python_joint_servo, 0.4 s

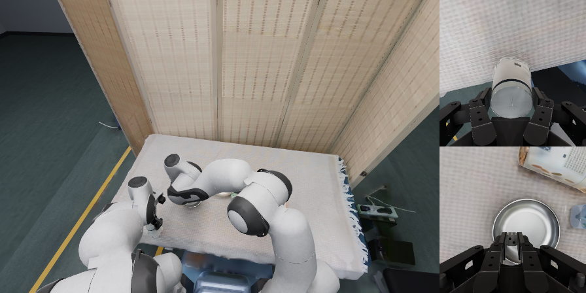R joints 29 32 20 -106 -22 139 14, 459 226 91, 11 0 -99, 5 -100 0, 15. L joints 26 -27 -10 -173 3 138 -8, 250 349 117, -16 7 -98, -37 -93 0, 55. Camera -59 -11 1091, 64 4 -76, 5 -100 -1
right.servo_j([0.508, 0.566, 0.342, -1.844, -0.391, 2.425, 0.244])
right.gripper.move(0.015)
left.servo_j([0.458, -0.468, -0.181, -3.014, 0.047, 2.414, -0.143])
left.gripper.move(0.055)

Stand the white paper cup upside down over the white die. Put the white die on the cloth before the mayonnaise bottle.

right.servo_j([0.484, 0.406, 0.339, -2.100, -0.381, 2.526, 0.338])
right.gripper.move(0.000)
